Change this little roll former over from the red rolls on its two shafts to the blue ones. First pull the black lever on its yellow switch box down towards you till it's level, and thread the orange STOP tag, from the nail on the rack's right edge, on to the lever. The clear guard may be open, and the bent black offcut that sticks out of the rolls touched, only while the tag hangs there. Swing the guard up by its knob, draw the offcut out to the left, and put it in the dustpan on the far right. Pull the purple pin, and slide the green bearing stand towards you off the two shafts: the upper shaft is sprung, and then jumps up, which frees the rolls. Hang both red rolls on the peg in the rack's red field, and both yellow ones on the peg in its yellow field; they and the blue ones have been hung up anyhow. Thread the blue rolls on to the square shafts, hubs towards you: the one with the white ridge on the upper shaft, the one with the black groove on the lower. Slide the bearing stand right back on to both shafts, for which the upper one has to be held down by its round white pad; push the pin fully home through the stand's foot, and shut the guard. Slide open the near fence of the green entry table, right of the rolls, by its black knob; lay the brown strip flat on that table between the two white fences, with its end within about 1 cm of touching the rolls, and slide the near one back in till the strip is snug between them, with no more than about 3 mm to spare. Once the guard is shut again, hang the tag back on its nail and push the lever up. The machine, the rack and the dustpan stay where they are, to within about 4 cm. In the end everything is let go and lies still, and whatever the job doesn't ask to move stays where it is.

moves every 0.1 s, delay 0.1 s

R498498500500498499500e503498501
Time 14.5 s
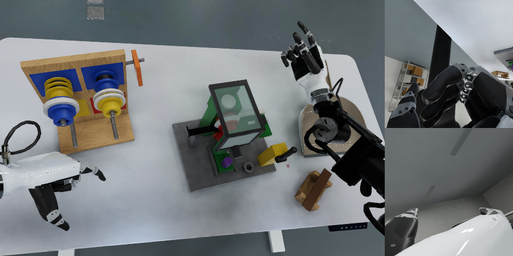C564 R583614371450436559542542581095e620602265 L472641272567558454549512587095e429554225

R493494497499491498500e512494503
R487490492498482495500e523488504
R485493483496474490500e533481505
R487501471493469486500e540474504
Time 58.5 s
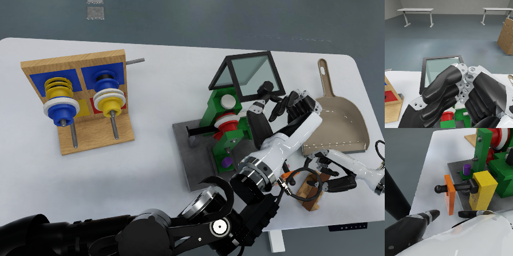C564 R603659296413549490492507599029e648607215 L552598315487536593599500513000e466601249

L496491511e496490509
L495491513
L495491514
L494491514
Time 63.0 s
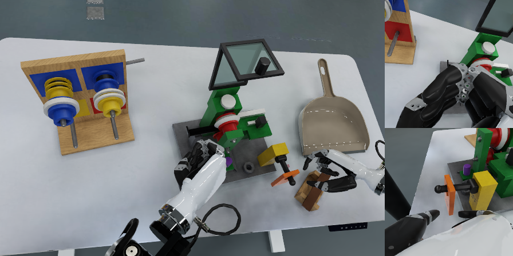C564 R603659296413549490492507599029e648607215 L526634297496569573594478526021e449603214

L499502500
L499502499
L500502499
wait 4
L500504504
L499508509
L499509512e511510495
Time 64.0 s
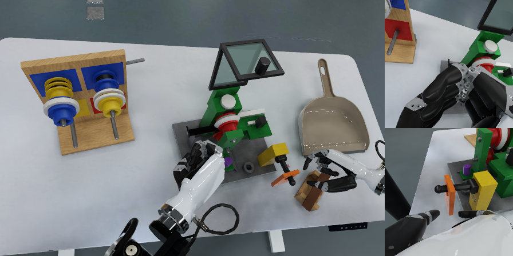C564 R603659296413549490492507599029e648607215 L525636298496569572594478526021e449604214

L500507512e514512492
L502512506
L501511509
L500509512
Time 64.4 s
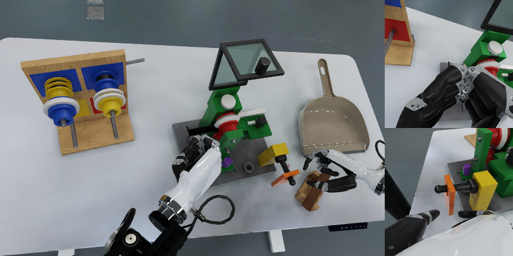C564 R603659296413549490492507599029e648607215 L525640302496569572594478526021e453607213

L500507512e514510496
L500507512e516511493
L503513506
L501510509
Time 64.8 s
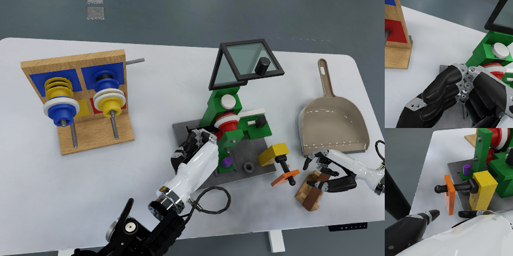C564 R603659296413549490492507599029e648607215 L525644307496569572594478526021e458610212

L500507511
L500507513e513507501
L500507513e515508500
L503511508
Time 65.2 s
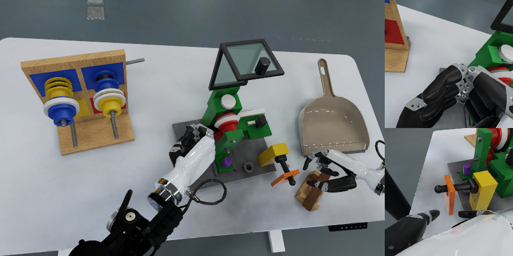C564 R603659296413549490492507599029e648607215 L524648312496568573594478526021e461612214

L501509509
L500507512
L500507513
L500503509
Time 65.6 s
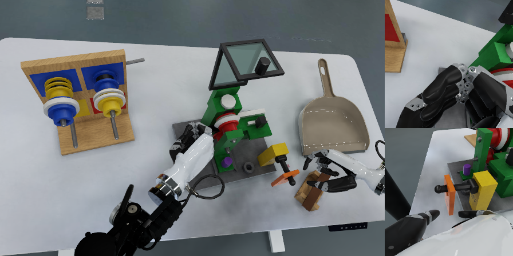C564 R603659296413549490492507599029e648607215 L524653315496569572594478526021e464613216

L500502508e508503502
L500504509e509504503
L502506505
L501502505
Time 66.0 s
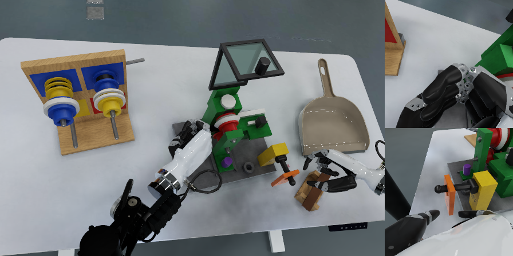C564 R603659296413549490492507599029e648607215 L524655318496569572594478526021e467614218

L500500504501500500476
L500499502501500500476
L500498502
L500498501
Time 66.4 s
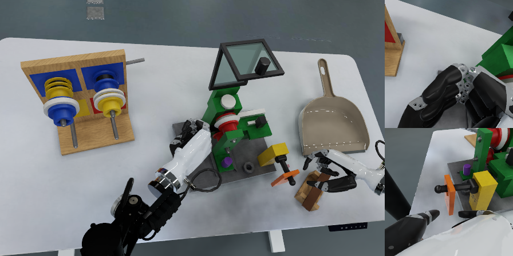C564 R603659296413549490492507599029e648607215 L524656318496569572594478527002e468615218

L500498501
L500498501
L495498500
L489498498
L485500496
L489500496
